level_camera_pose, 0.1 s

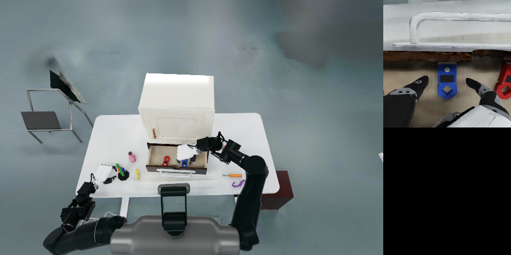R -23 1111 539, -2 100 4, -100 -2 3, 51, tips 10 103 204, 8 179 212, -5 121 139, -23 127 137, -41 133 146. L -426 1219 516, 36 88 31, 10 -37 92, 23, tips 4 112 199, 6 164 204, 14 120 137, 31 123 129, 49 129 136. Camera 1267, 1 82 57, 100 -1 0
R494778385498600504400498503051t500500500i500500500m500500500r500500500l500500500 L394805379536588531510463592023t500500500i500500500m500500500r500500500l500500500

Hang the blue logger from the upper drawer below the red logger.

R494782385498600503400498503051 L394805379536588531510463592028t500501500i500499500
